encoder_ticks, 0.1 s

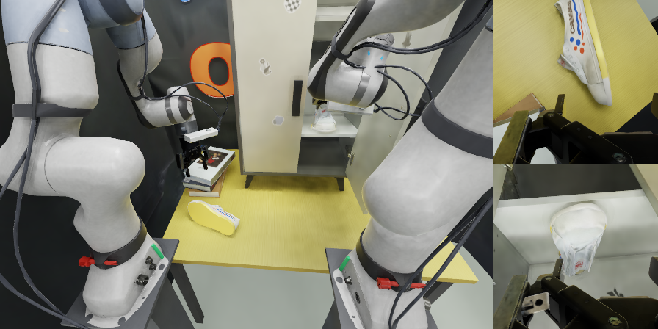R joints 38 -8 -31 -157 15 189 -10, 540 -268 452, 61 9 -78, -2 99 10, 88. L joints 1 25 -4 -133 -12 138 -48, 417 254 220, -34 -16 -93, -80 56 19, 88. Camera -295 -56 815, 79 11 -60, 10 -99 -5
2476,1956,1692,266,2220,4197,1939,88,2062,2333,2004,532,1908,3624,1497,88

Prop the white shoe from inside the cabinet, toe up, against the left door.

2496,2080,1677,340,2217,4245,2000,88,2046,2411,1994,587,1870,3600,1426,88
